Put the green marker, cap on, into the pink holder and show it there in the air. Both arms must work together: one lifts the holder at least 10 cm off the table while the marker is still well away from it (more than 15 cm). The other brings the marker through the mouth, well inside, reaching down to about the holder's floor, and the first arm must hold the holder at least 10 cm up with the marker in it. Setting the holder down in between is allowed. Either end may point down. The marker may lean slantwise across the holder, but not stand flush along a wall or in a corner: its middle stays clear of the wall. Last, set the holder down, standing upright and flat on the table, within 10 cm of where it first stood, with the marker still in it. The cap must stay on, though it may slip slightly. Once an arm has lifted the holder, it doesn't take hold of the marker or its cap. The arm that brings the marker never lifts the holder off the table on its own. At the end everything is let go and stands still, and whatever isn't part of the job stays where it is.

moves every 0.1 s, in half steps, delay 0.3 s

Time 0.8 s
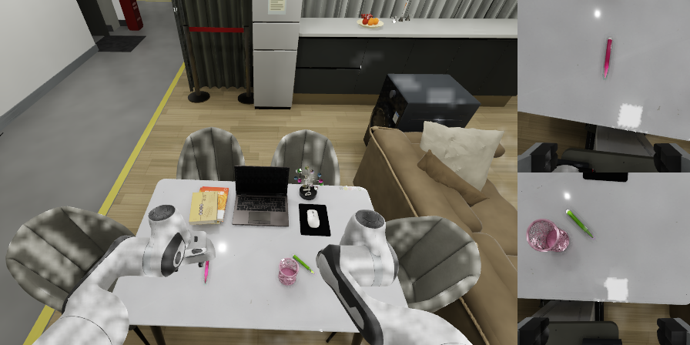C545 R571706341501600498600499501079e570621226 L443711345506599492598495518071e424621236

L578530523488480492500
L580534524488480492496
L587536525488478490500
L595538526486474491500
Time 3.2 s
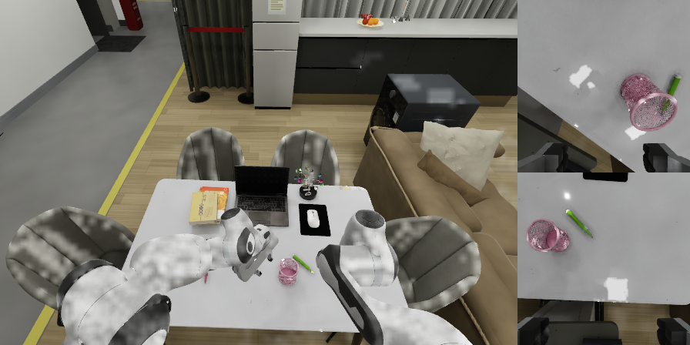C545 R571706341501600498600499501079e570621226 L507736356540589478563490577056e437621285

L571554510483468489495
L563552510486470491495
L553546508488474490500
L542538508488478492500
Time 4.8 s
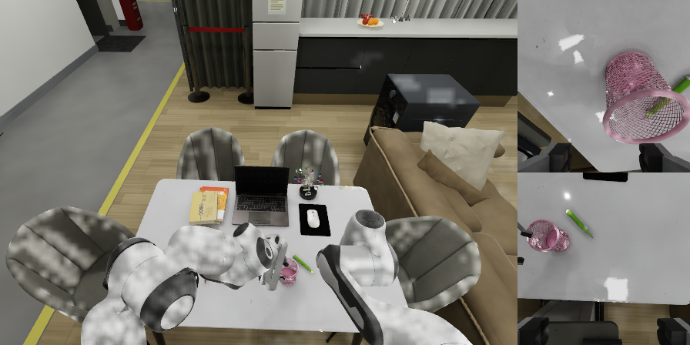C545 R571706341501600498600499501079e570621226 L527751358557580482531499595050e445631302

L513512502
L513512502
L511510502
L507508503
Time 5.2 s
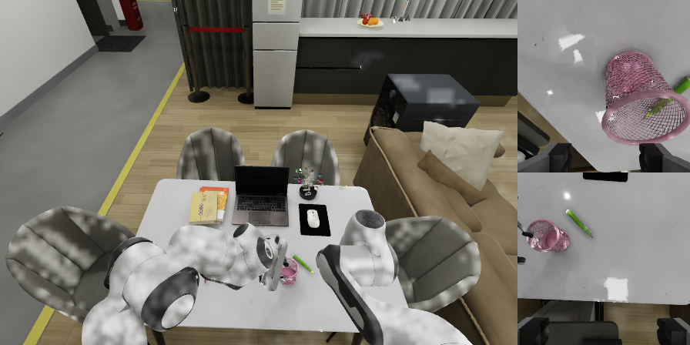C545 R571706341501600498600499501079e570621226 L527752358558580482530500595050e445631303

L504504501
hold
hold
hold
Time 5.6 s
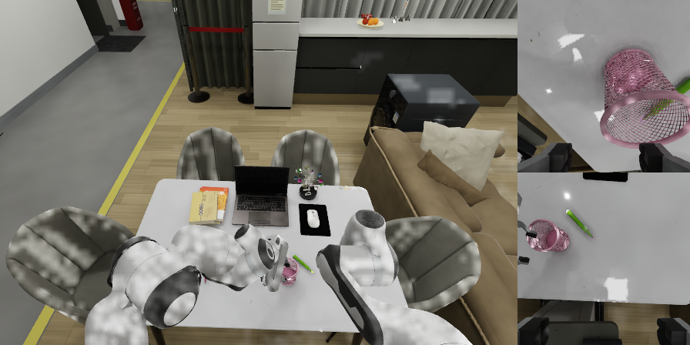C545 R571706341501600498600499501079e570621226 L529753358559579483528500596050e446632304

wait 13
L500508498
L503518495
L505532495
L507546493
L505554495
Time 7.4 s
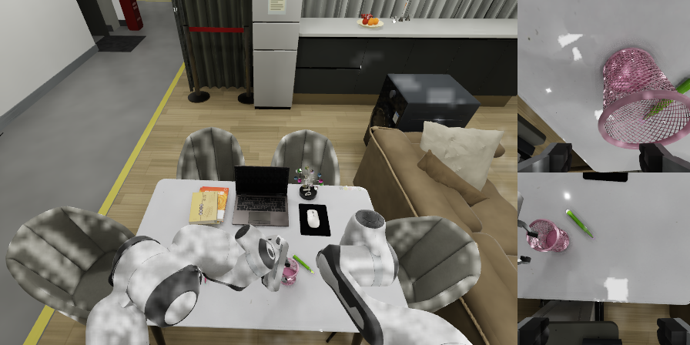C545 R571706341501600498600499501079e570621226 L529753358559579483528500596050e446633305

L504556497
L504548501
L505538503
L507528507
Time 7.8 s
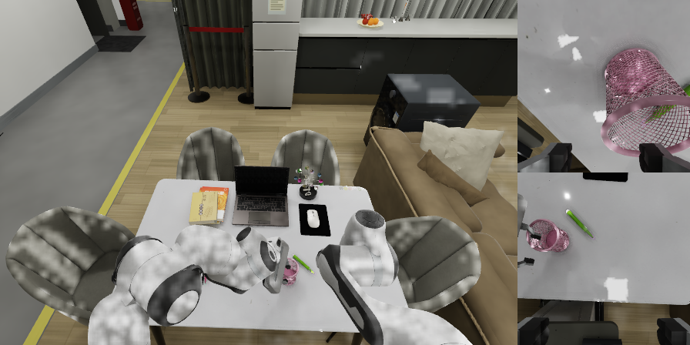C545 R571706341501600498600499501079e570621226 L530756357558580484527500596050e447633306

L510520508501504496500
L510518508501504496500
L510518508501504496500
L508518509501504496482
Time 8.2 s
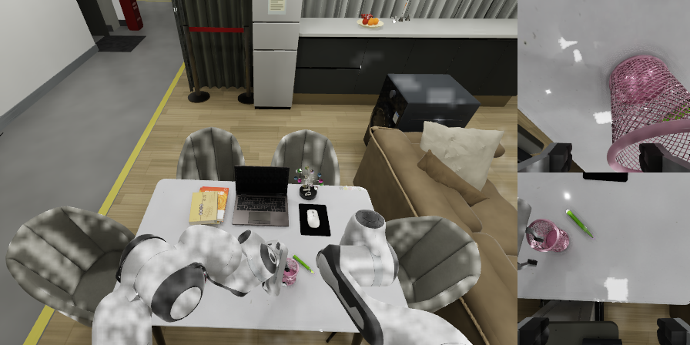C545 R571706341501600498600499501079e570621226 L529760356558580483527501596050e448635308

L508516509499502496482
L506514507500502498495
L503508505500500498509
L499502504
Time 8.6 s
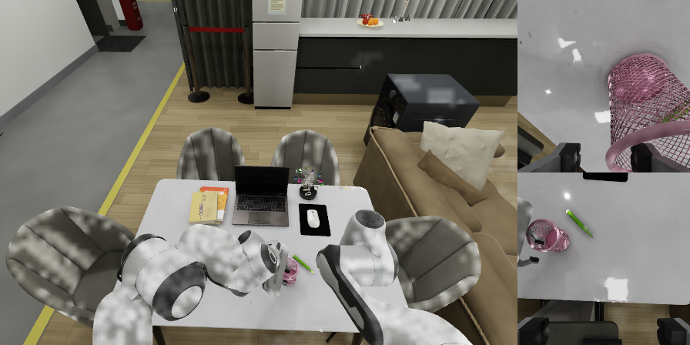C545 R571706341501600498600499501079e570621226 L530761356558579483528500596030e448636308

L496496503
L496494501
L498494498500500500484
L497494496500500500484
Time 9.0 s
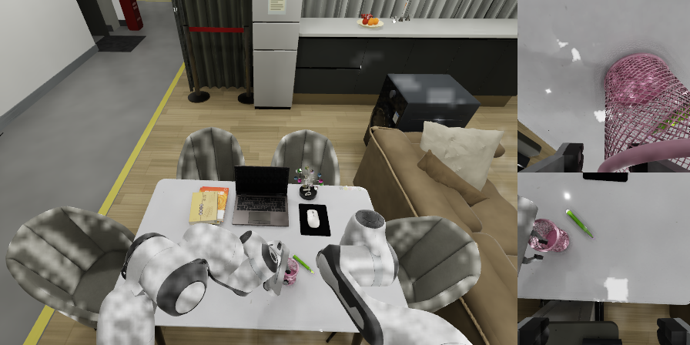C545 R571706341501600498600499501079e570621226 L531763357559579482528500596032e449638311

L497496496
L497496496500500500505
L497496496
L497496496
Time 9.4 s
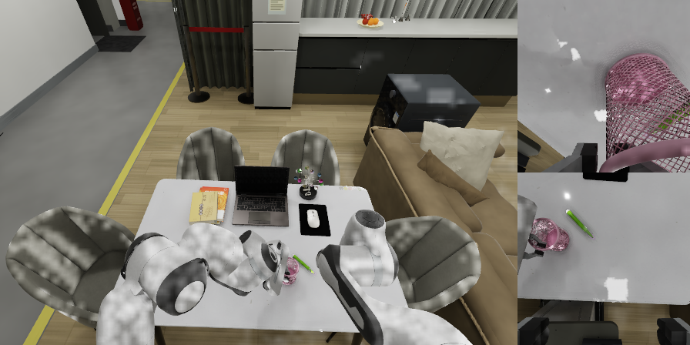C545 R571706341501600498600499501079e570621226 L531762358559579483528500596014e448638311

L497496496
R494504509498498498500 L495496497500502502484
R489508518496494499500 L495496497500502502484
R473522540491488496500 L495488497500502502493
R461538561485482495500 L495482497500502502493
R460542565485482495500 L493478497500502502493
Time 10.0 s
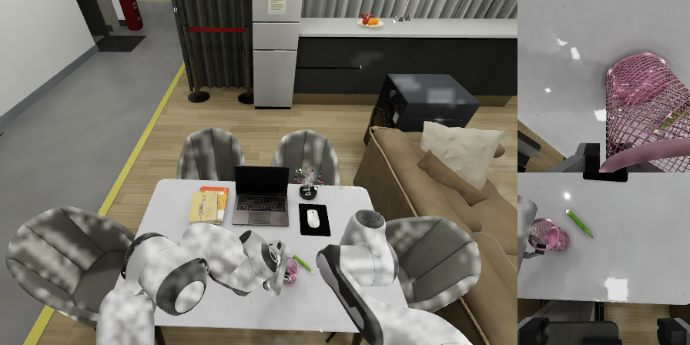C545 R571706341501600498600499501079e570620227 L531762358559579483528500596008e448638311

R458554576480480494493 L485466497
R459560582480480494493 L478456494
R458564586480478494500 L470446492
R471552567484482493500 L469456490
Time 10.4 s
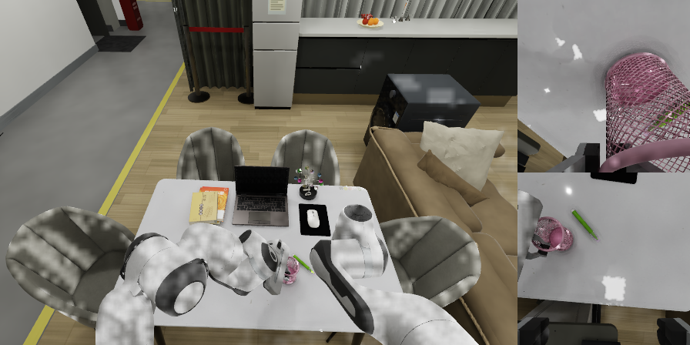C545 R567709346503600495600497507075e570617236 L531761358560579483528499596008e448637310

R471554567484482493500 L453450489
R469558568484482493500 L436446488497500505493
R464562575484480493500 L422440489495500505493
R472552561489482494500 L434450489495500505493
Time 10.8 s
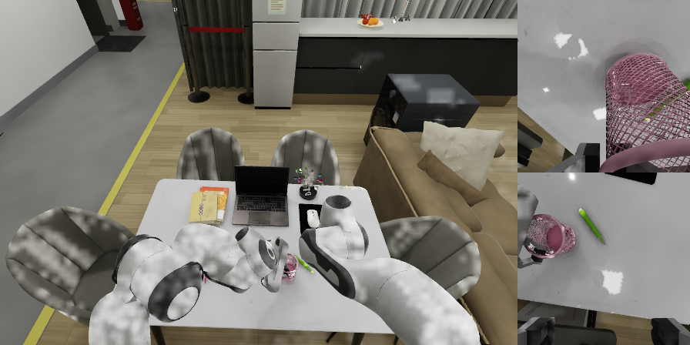C545 R561716355506599487599496516070e569614254 L529755359560578484528498596008e446633306

R472558563487482495496 L426450488497502505493
R472564563487482495500 L420452488497502507493
R467568568486480493500 L409450486497504507493
R473558557489482494500 L424458487497504507493
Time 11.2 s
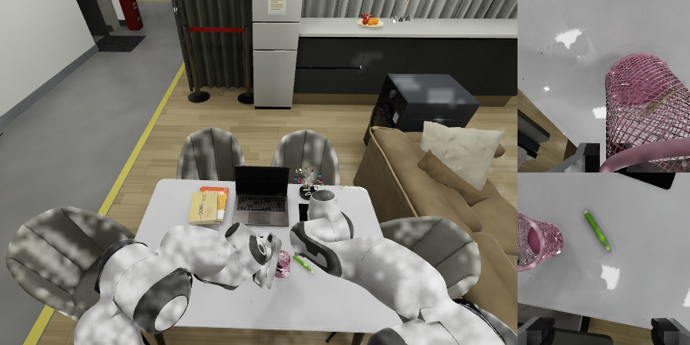C545 R557722362509598482597495522070e568614267 L522749359561578484527498596008e442629301

R471564559486482493500 L420456488497504507493
R472570561484480493500 L416456487497504505493
R468576566482478493500 L407452486497504505493
R476562552484484493500 L424462487499504504493
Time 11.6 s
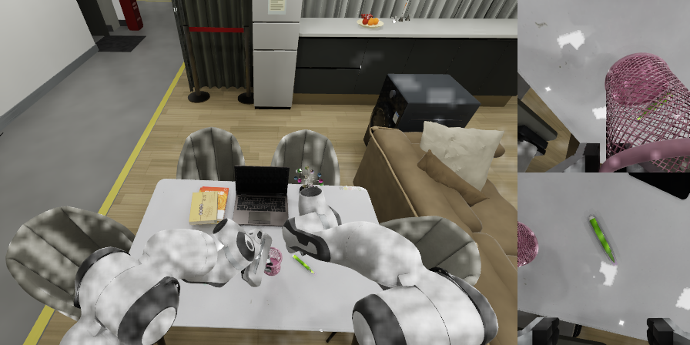C545 R552730370513597478595494530064e567617282 L511743359561578484527499596008e438624293

R476568552484482493496 L428462488499504506493
R476572554484480491500 L434462485499504506493
R473578557482478491500 L430460486499506506493
R479562545484482493500 L444468487499504504493
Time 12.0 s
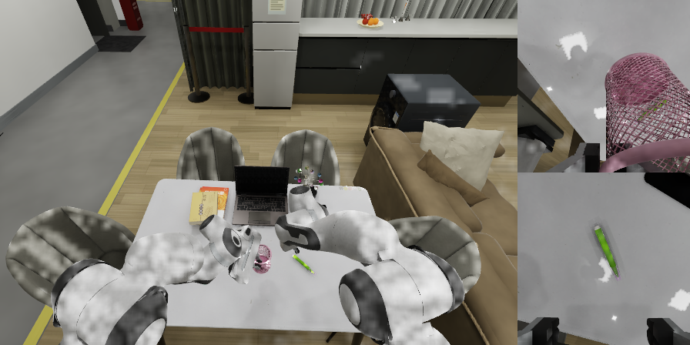C545 R548739377517595473592495538064e565622295 L501738359561578484526499596008e434621286

R481570545484480493500 L449468488499504504493
R483578546482478491500 L452470487499504504493
R483584546480476490500 L452470487499506504493
R486570540484480491500 L461476488499506504493
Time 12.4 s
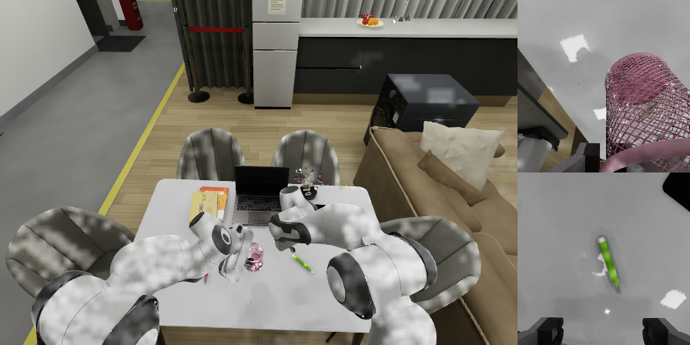C545 R544748383521593469589495546058e562629307 L493733359561578484526499596008e432619280

R489570535484480493496 L467480488499504504493
R495566527484480493500 L473484487499504504493
R500560522484480493500 L477486486497504507493
R502554520486480493500 L477486488497506507493
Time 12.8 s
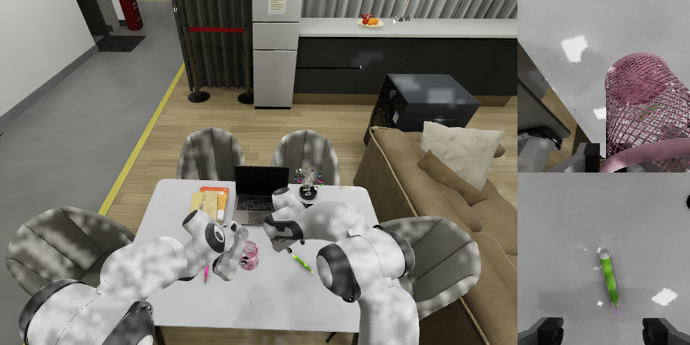C545 R542758388527589464584496554058e560637317 L489730359561578484527499596008e431618277

R501538516491486494500 L479486488497504505493
R503532514491486494500 L482488489497504505493
R506528509491486494500 L483490489497504505493
R507526507491486494500 L483490489497504505493
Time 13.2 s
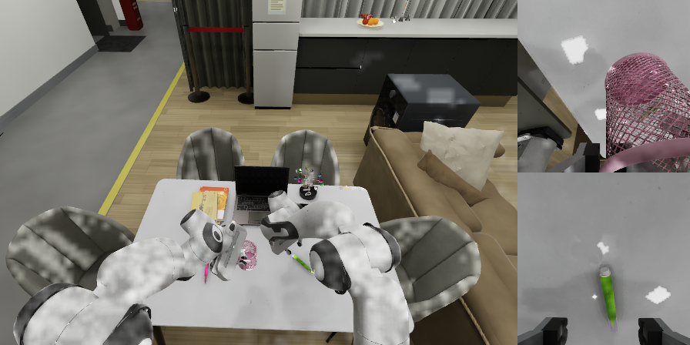C545 R541765390531587461579499561051e558644323 L487729359561578484527499596008e431618276

R509528506493488493500 L484490491499504504493
R509528506493488493500 L484490491499504504493
R509526504493488493500 L488492492
R511526504493488493500 L493494493
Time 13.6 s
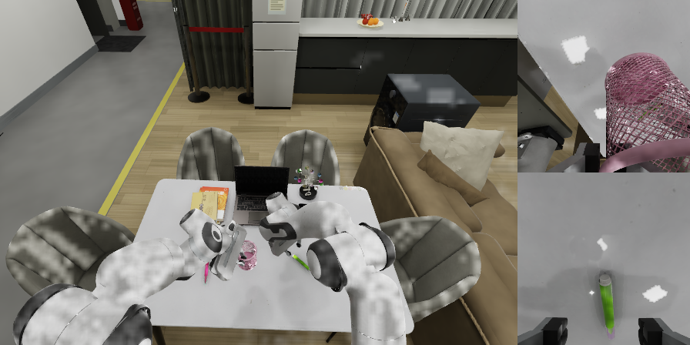C545 R541768390534585459577500564051e557647325 L487729359561578483528499596008e431618275

R509520504494490493500 L499496494
R507516507495492495500
R507510507497494495500
R507508507497494495500 L504502499
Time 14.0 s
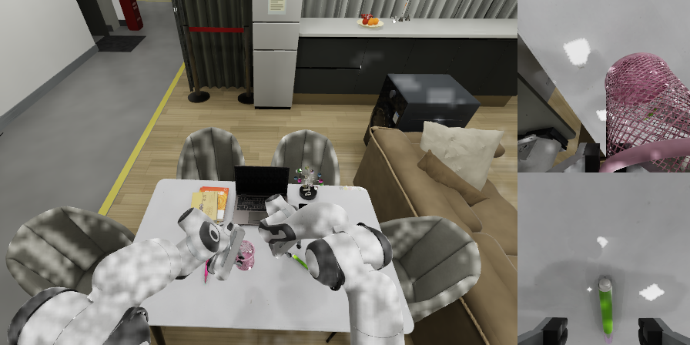C545 R542771390536583459574501567051e557649326 L485728358559578482529499596008e430618274

R507508507497494495500 L504502501
R506508507497494495500 L502502502
R503508505
R501508506
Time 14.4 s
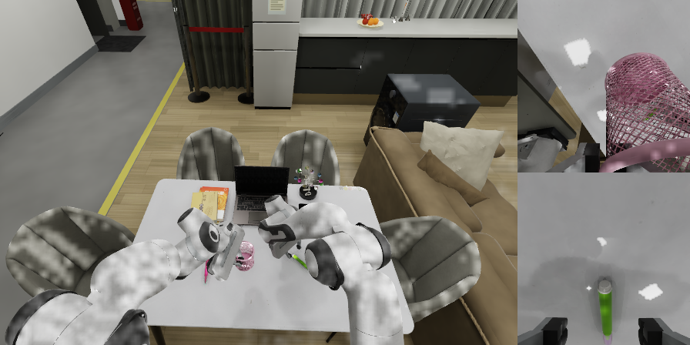C545 R542772390537583458574501568051e556650327 L485728357559579482529500596008e430617273

R501506504
hold
hold
R502496500
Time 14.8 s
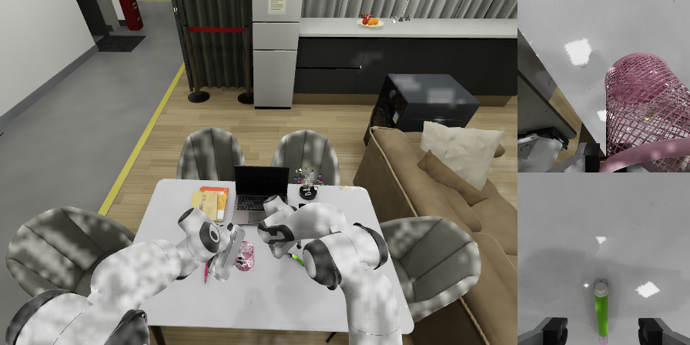C545 R543773390540582458572500569051e555651327 L485728357559579482529500596008e430617273

R502496498
R502496498
R502496498
R502496498
R502496498
R502496498
R502496498
R502496498
R502496498
R502498498
R502498498
R500498498
R499496496
R501502496
R503508493
R505514493500498502500
R505518493
R505520495
R503524495502496502500
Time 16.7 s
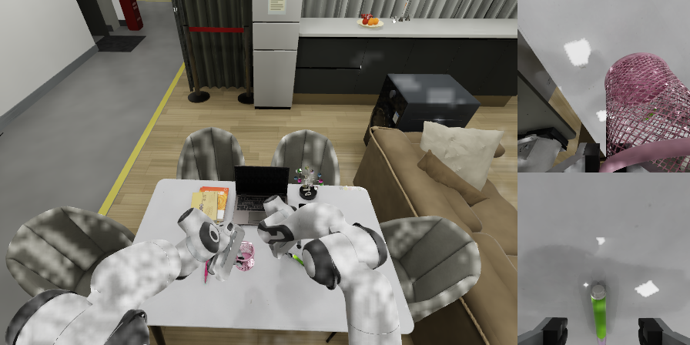C545 R543773391540581458572500569051e555652328 L485728358559579482529500596008e430617273

R504526497
R502526498
R502528500
R502532502502496502500
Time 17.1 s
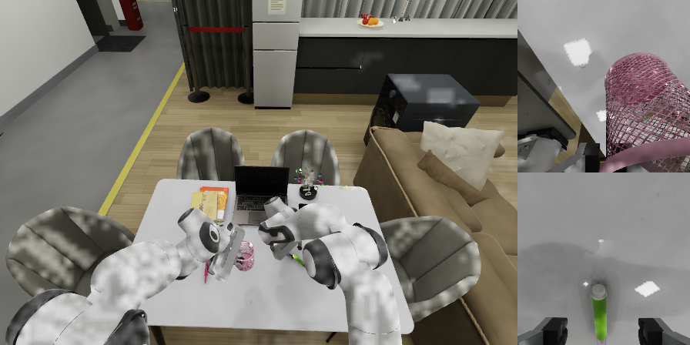C545 R544775389540581458571501570051e556652328 L485728358559579482529500596008e430617273

R500534502
R501536504
R499538504
R499540504
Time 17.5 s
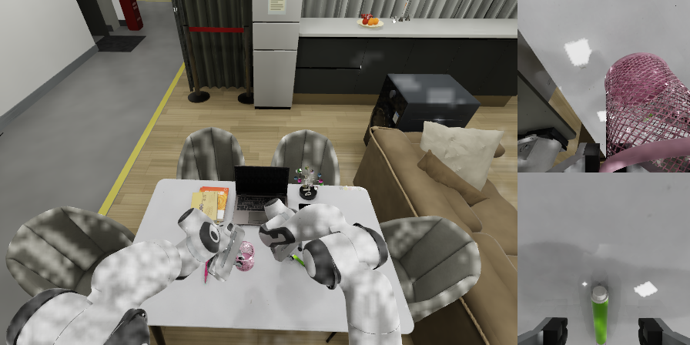C545 R544776389541581458571501571051e556652328 L485728357559579482529500596008e430617273

R497540507
R497540507
R497538507
R498538509
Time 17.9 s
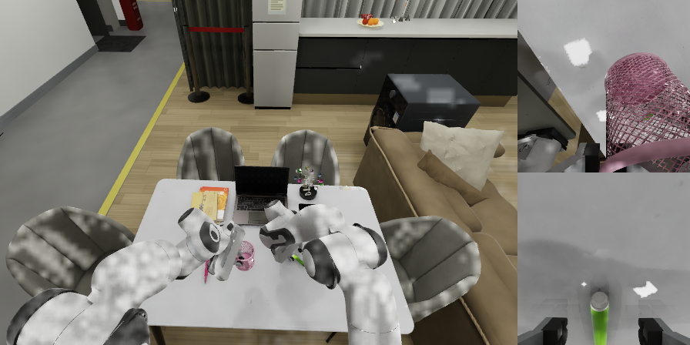C545 R545778388541581459570501571051e556653328 L485728358559579482529500596008e430617273

R496538509
R496538511
R496534511
R496530511
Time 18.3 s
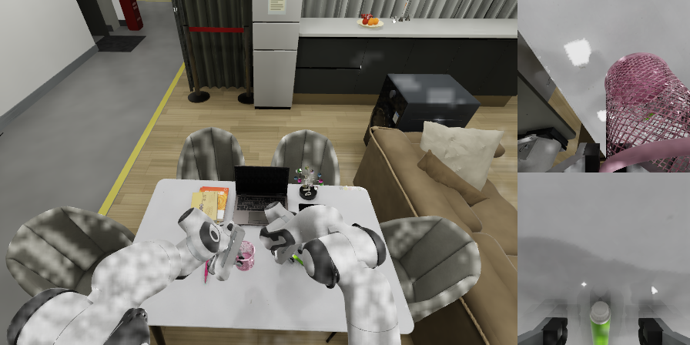C545 R545780388541581458570501572051e555654329 L485728358559579482529500596008e430618273

R497528513
R500500500500500500500
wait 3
R500498500500500500481
R500496500500500500481
R500496500500500500460
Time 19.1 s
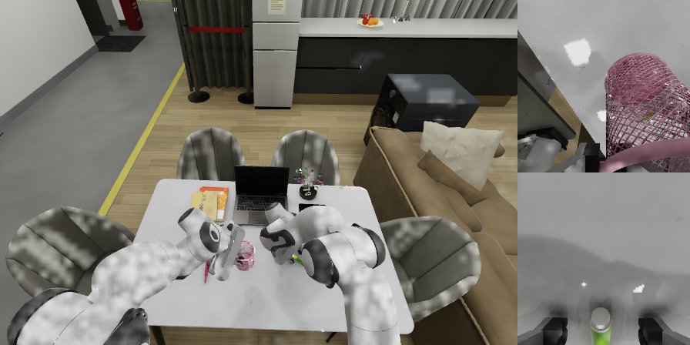C545 R545781388541581458570501572051e555654329 L485728358559579482529500596008e430618273

R500496500500500500476
R500496500500500500486
R500498500500500500487
R500498498500500500487
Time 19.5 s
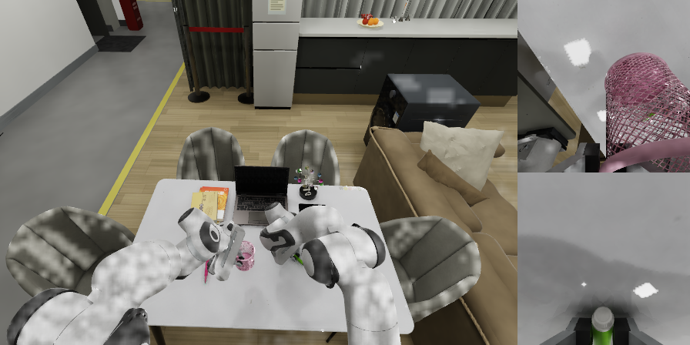C545 R545781388541581459570501572014e555654329 L485728358559579482529500596008e430618273

R500498498500500500487
R500486498503500504490
R500474498506498509490
R497442496513498522490
R494414493519496533490
R490388482525496542490
R488372470528496547490
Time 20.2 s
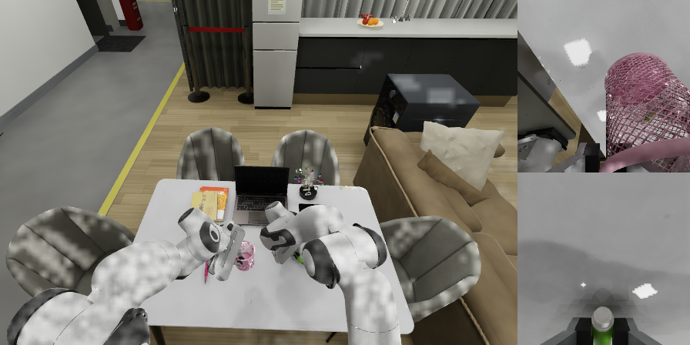C545 R545779388540582460569501572013e556652328 L485728358559579482529500596008e430618273

R485366458531496551490
R484368450531496551490
R483374446530496549490
R481380445530496547490
